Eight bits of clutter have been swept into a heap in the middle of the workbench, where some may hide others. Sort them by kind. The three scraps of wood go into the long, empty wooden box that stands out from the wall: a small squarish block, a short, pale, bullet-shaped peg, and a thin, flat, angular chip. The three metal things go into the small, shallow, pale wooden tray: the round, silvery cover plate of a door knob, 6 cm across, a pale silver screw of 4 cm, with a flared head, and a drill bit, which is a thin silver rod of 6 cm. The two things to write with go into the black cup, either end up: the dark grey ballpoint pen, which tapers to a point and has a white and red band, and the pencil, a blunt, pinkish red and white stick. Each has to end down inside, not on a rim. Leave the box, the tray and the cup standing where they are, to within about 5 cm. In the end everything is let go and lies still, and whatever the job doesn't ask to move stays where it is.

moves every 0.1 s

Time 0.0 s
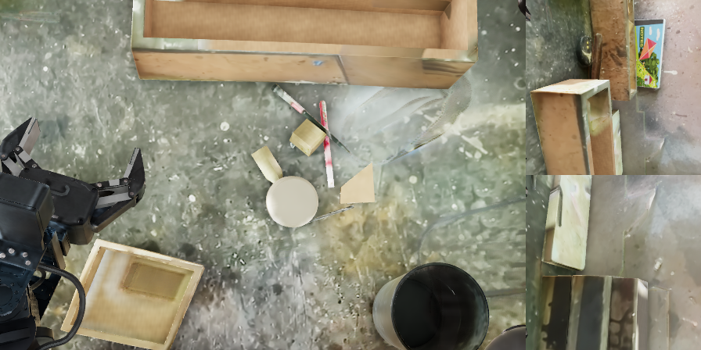C578 R603683355483528594599502517107e616680220 L468683301526528593596500473107e475667168

L500494500500505504500
L501489500499510508500
L504481499499517515500e446481506
L509476498498522519500e436475511
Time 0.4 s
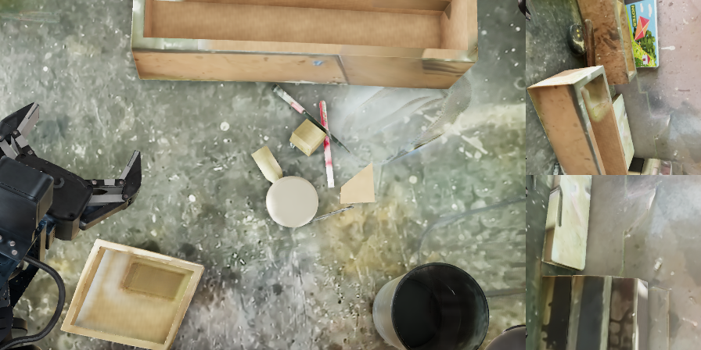C578 R603683355483528594599502517107e616680220 L469678300538534586589512456107e463663170

L519485496498525522494
L526493496498525522494
L531502495497526521485
L531507495498526521488
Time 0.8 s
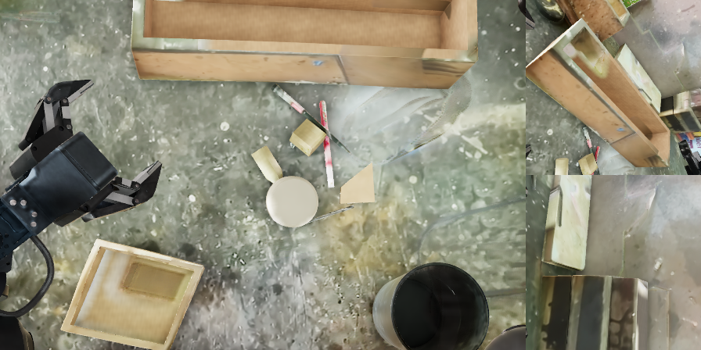C578 R603683355483528594599502517107e616680220 L478675299552550570564531430098e443654177

L530510495498526520481
L529512495497526520487
L528513496497526521482
L528514496498526521488
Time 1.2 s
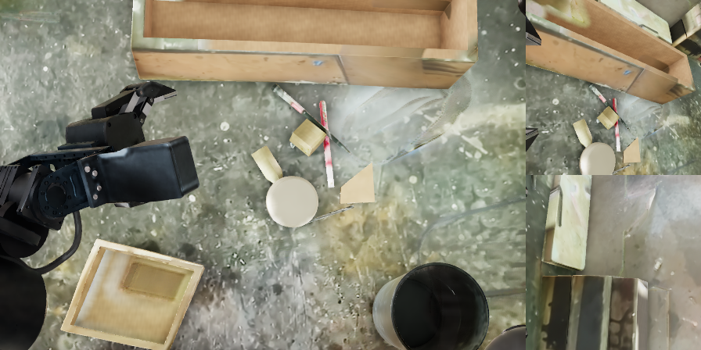C578 R603683355483528594599502517107e616680220 L490680298556569546522541411076e426642194

L527514496498526521481
L524513497498524519487
L513506500500515513492
L515507501500517514487
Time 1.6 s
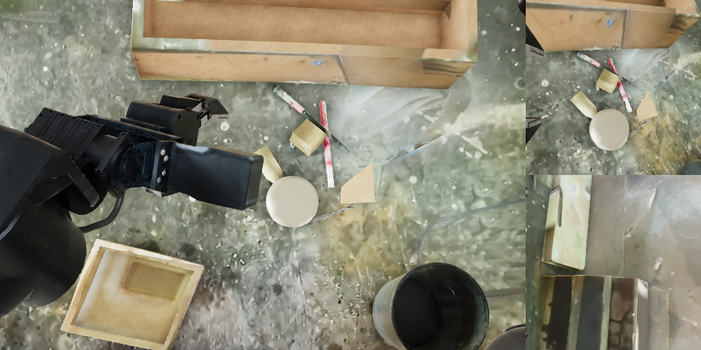C578 R603683355483528594599502517107e616680220 L499686296546586524479537409056e421632218

L522512499498523518488
L531512500498525518482
L530512501499526519487
L527515500499525518492
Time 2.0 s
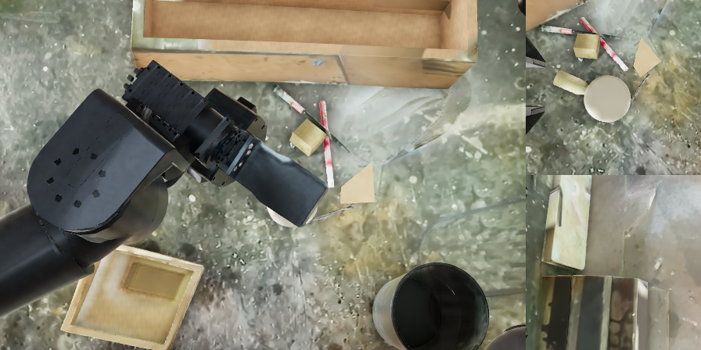C578 R603683355483528594599502517107e616680220 L509693295524597507439521423037e431646234

L524517500499524518500
L517517500499520516500
L512515501499517513500e518497530
L505511501499511509500e508490522
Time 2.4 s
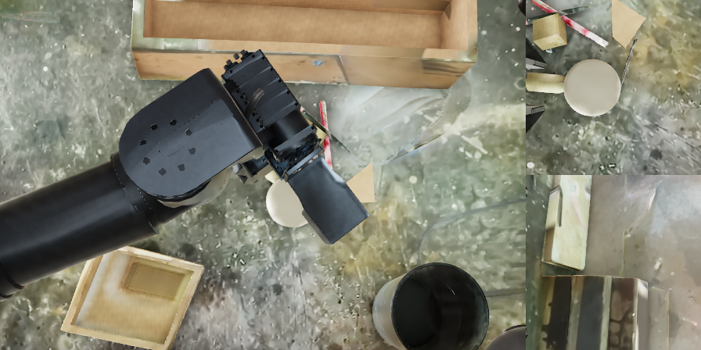C578 R603683355483528594599502517107e616680220 L515699294504600500418504442036e441649246

L501507502500507506500
L500504501500504503500
hold
hold
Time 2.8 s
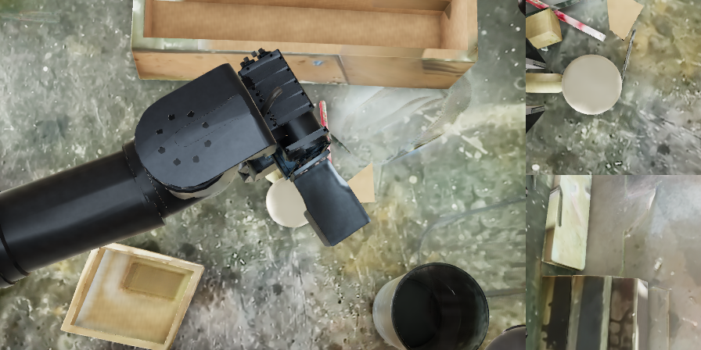C578 R603683355483528594599502517107e616680220 L515701295500600500416500447036e442648249

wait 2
L501502501
L503504503
L502504502
L501504501e497490506
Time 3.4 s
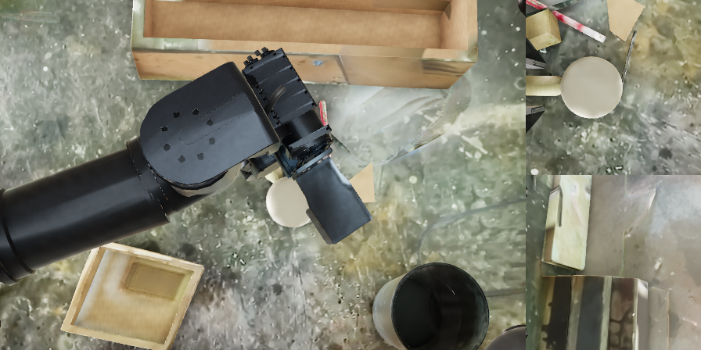C578 R603683355483528594599502517107e616680220 L515702295500600500415500447036e442648250

L500506500e496488507
L498505501
L499506500
L500507501
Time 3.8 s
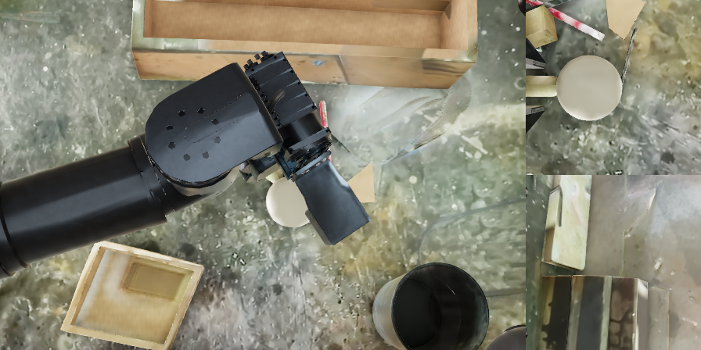C578 R603683355483528594599502517107e616680220 L515704296500600500415500447036e441645252

L500507500
L500508499e498493504
L500509498e498492505
L498505501
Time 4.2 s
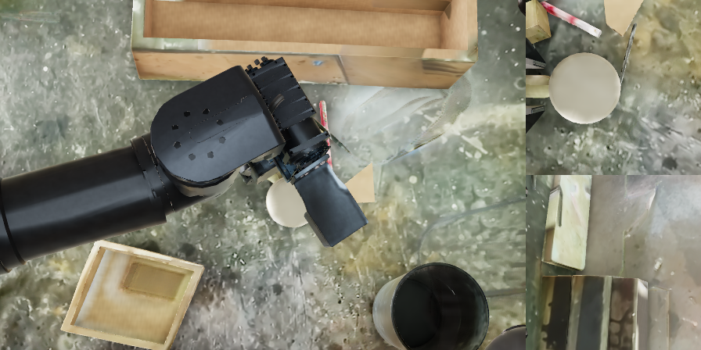C578 R603683355483528594599502517107e616680220 L516707295500600500415500447036e441644253

L499504501
L500505501
L500503500
hold
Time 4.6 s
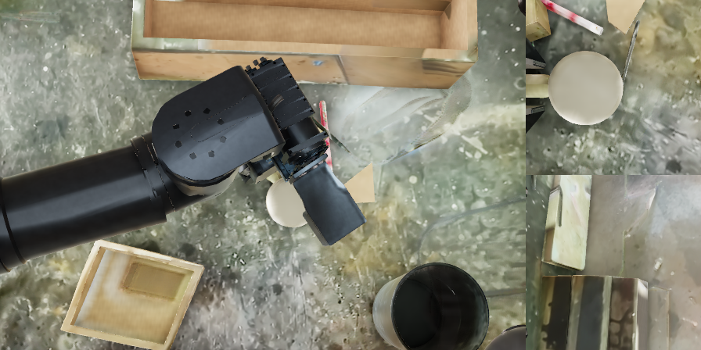C578 R603683355483528594599502517107e616680220 L515708296500600500415500447036e441644253

hold
hold
L500501499500500499464
L500501499500500500464
L500500499499500500477
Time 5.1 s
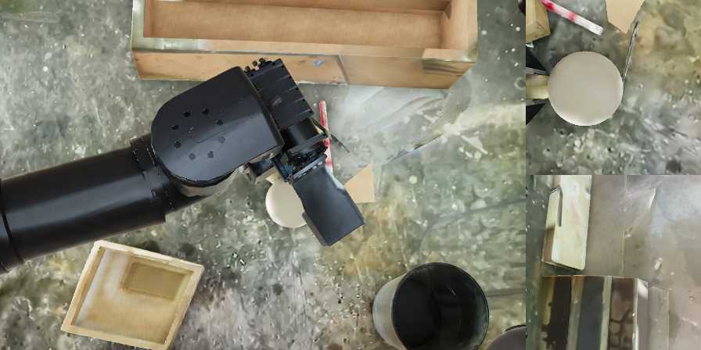C578 R603683355483528594599502517107e616680220 L515709296500600500415500447021e441644253

L500500499499500500479
L500500500500500500479
L500500500500500500479
L500492500
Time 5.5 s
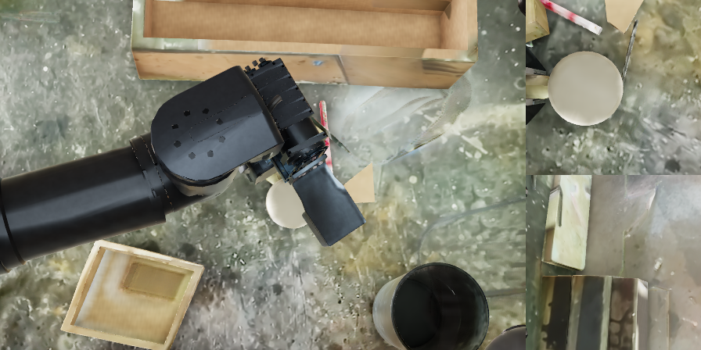C578 R603683355483528594599502517107e616680220 L515708295500600499415500447021e441644253

L500484500
L500470502
L500460503
L501472505
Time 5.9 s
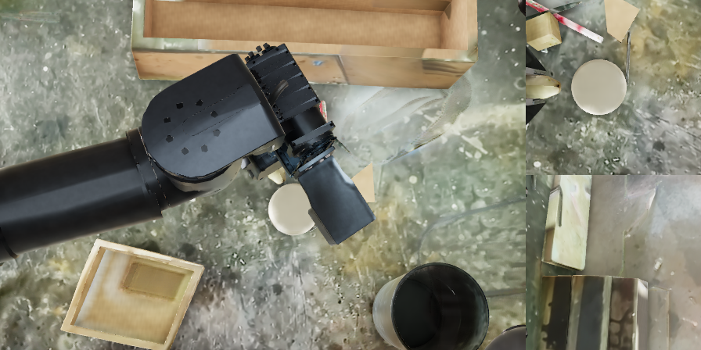C578 R603683355483528594599502517107e616680220 L515698295500600499415500447021e440641254

L501489505e498490505
L499498501e498493503
L499498502
L499499501
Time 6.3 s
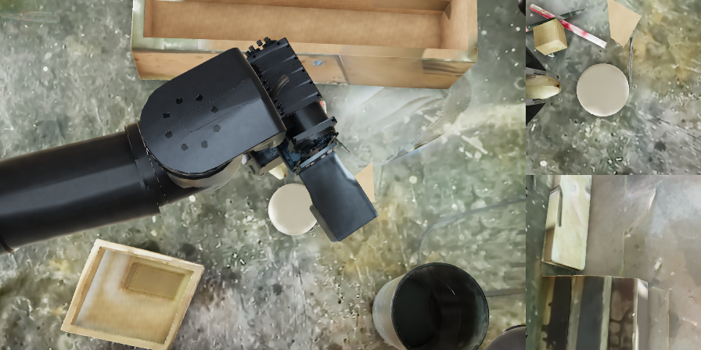C578 R603683355483528594599502517107e616680220 L515696295500600499415500447021e440639255

hold
L500487501
L500474501
L497457511
L494448520e497469514
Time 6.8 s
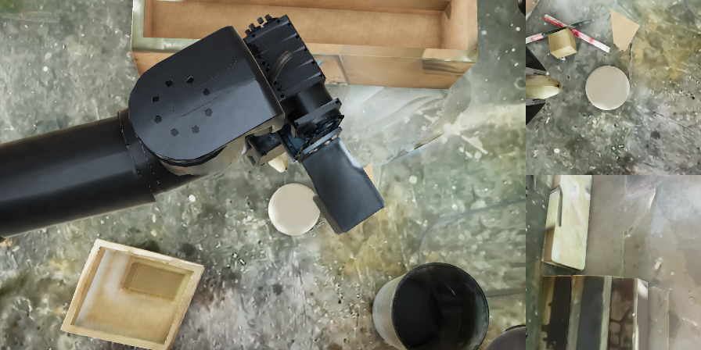C578 R603683355483528594599502517107e616680220 L515685296501600498415499447021e439635257

L490451538502510499490e498463517
L484459551503521500490
L480473561502524500490
L481482563501525500490
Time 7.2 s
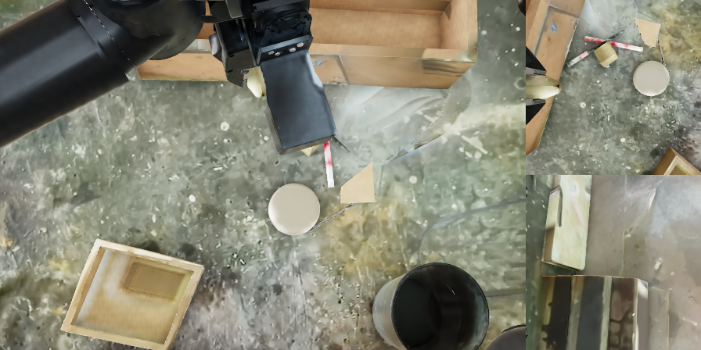C578 R603683355483528594599502517107e616680220 L508671315501600499403501477021e442624265

L481498560501524500490e530479529
L483511555501523500490e539480530
L485530541500512502490
L490543531
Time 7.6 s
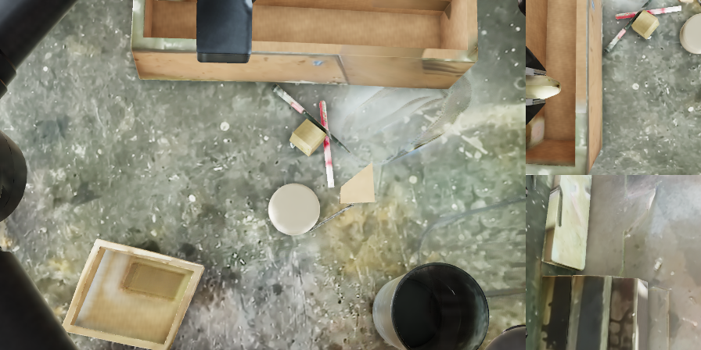C578 R603683355483528594599502517107e616680220 L501678335500600501400500503021e455620275

L495551514
L498552503
L501544499
L501535498
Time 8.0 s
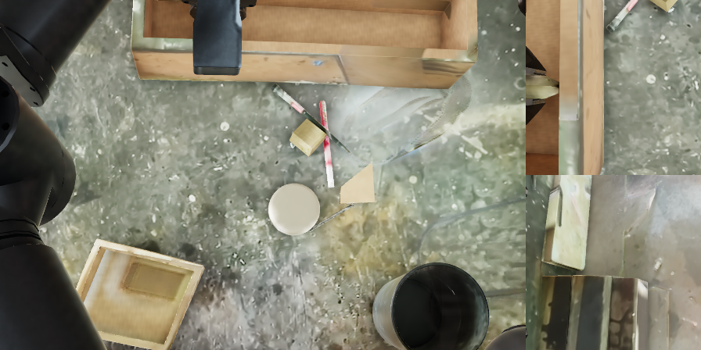C578 R603683355483528594599502517107e616680220 L500697338500600500400500502021e462626277

L501525498
L501520498
L501510499499500499514
L501502499499500499512
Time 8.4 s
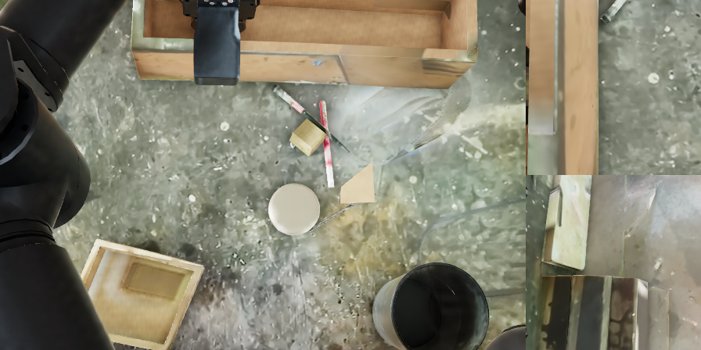C578 R603683355483528594599502517107e616680220 L500703338500600499400500502026e464629277

L501499500500500500510
L501499500
hold
hold
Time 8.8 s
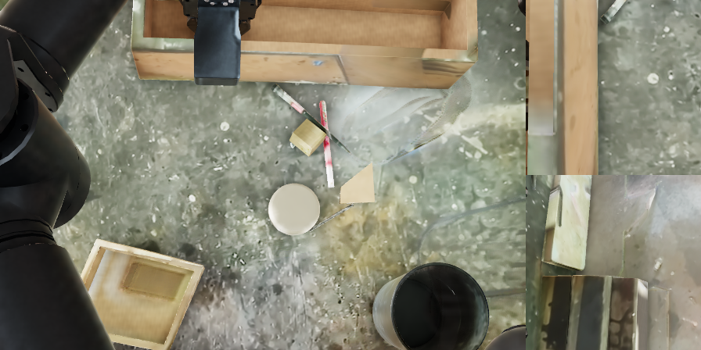C578 R603683355483528594599502517107e616680220 L500703338500600499400500502032e463628277

hold
L500487500
L500475499
L505459494
L510450487
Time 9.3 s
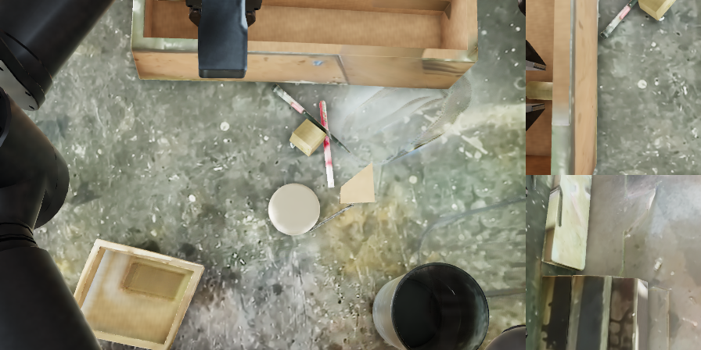C578 R603683355483528594599502517107e616680220 L501694336500600498400500501032e460626276

L521457474501511499500
L528467463501521499500
L534482453501526500509
L535493450501527500509
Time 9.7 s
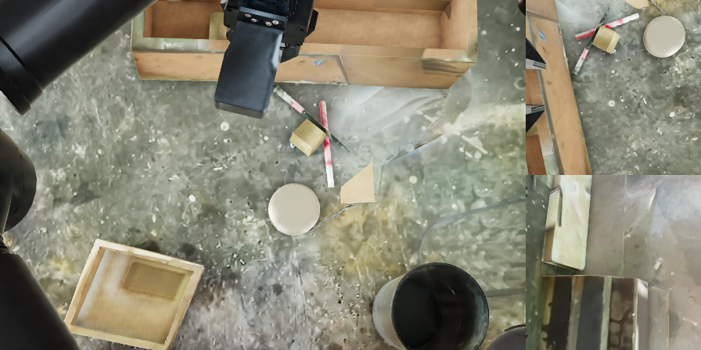C578 R603683355483528594599502517107e616680220 L515679320501600500405501530037e455623275

L533506452499525500509e504496503
L531515455499523500505e509498505
L521526469500522500500
L515536478500521500500
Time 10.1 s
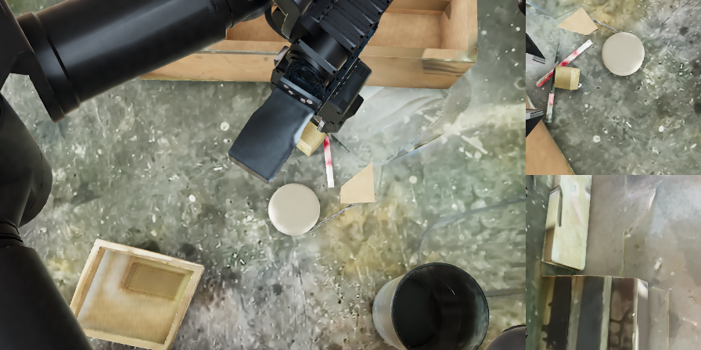C578 R603683355483528594599502517107e616680220 L526687305501600500420501560044e459625276

L506538488498513500500
L504533494498508499500
L501526498499503500500
L502520496
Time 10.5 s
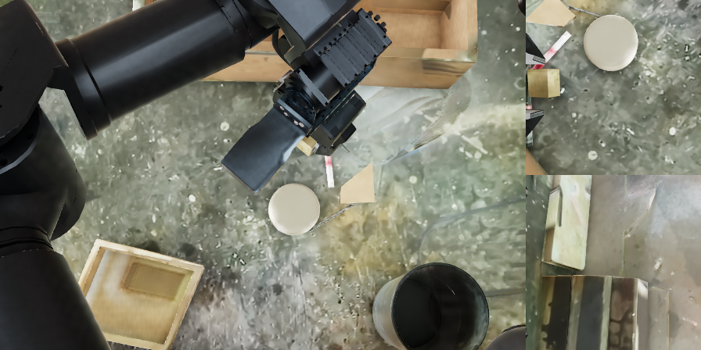C578 R603683355483528594599502517107e616680220 L527699304501600499426501568044e463632275

L501511498
L501504498e500498501
Le499495502
hold
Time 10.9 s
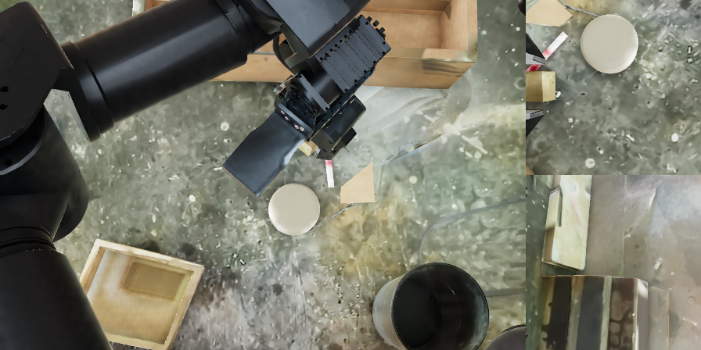C578 R603683355483528594599502517107e616680220 L528701303501600498426502568044e463633275

hold
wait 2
L500503500
L501506500
L502507500
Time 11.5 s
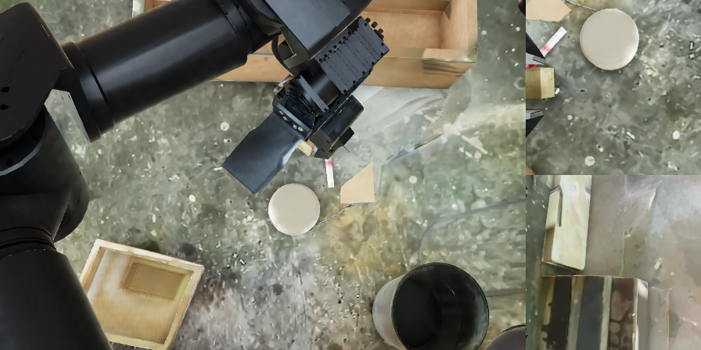C578 R603683355483528594599502517107e616680220 L527702304501600499426501568044e464633275

L502507499
L502507499e501497501
L502507498e500495502
L500505500
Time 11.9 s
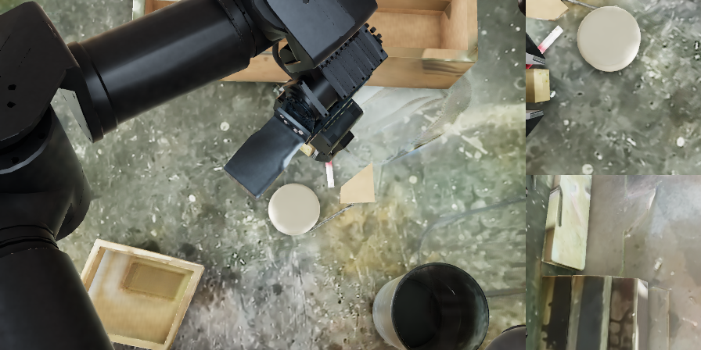C578 R603683355483528594599502517107e616680220 L528705303501600498426502568044e464633276

L500506500
L501506499
L501506498
L502505499
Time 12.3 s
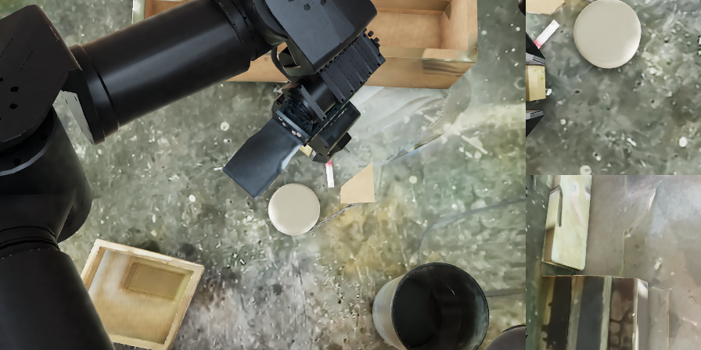C578 R603683355483528594599502517107e616680220 L527707303501600499426501568044e464634275

L502503499e500494502
L502501499e500493503
hold
hold
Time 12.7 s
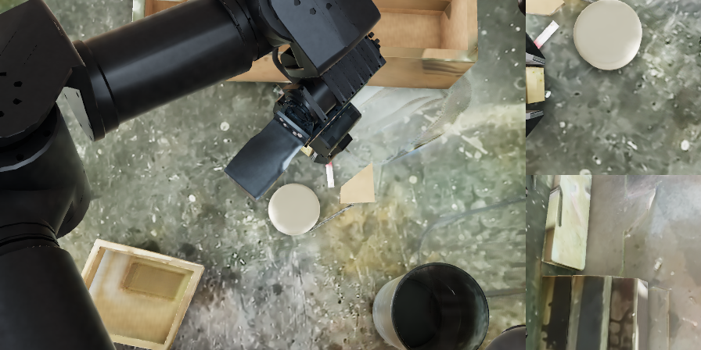C578 R603683355483528594599502517107e616680220 L528708303501600498426502568044e464632276

hold
L500500500500501500460
L500500500500501500460
L500500500500500500468
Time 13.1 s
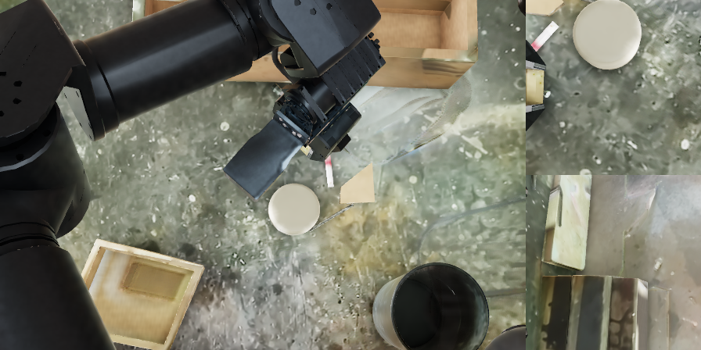C578 R603683355483528594599502517107e616680220 L528708303501600498427502568032e464632276

L500500500500500500468
L500500500500500500468
L500492500
L500484500
L499471502
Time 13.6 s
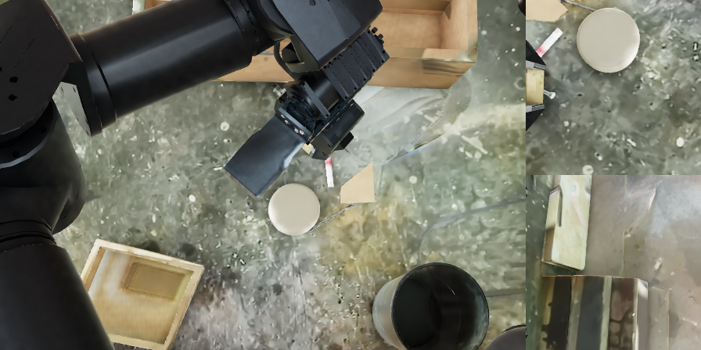C578 R603683355483528594599502517107e616680220 L528703303501600497427503568032e464630277

L499462502
L499475503
L499492503
hold
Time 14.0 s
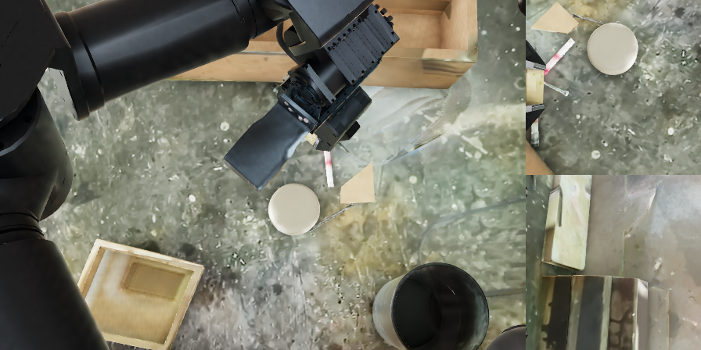C578 R603683355483528594599502517107e616680220 L528695303501600498427502568032e462624278

hold
hold
L499485501500493500490
L499470503500485500490
L493461522501478500490
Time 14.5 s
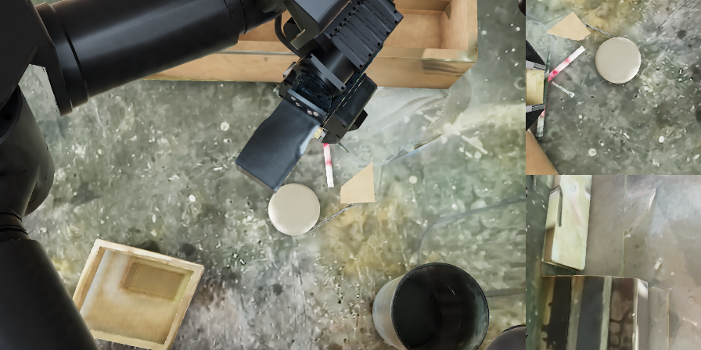C578 R603683355483528594599502517107e616680220 L528689304502600497420503559032e460621277

L488460536501474500490
L482469553502470501490
L480480561501468501490
L482501555500473500490
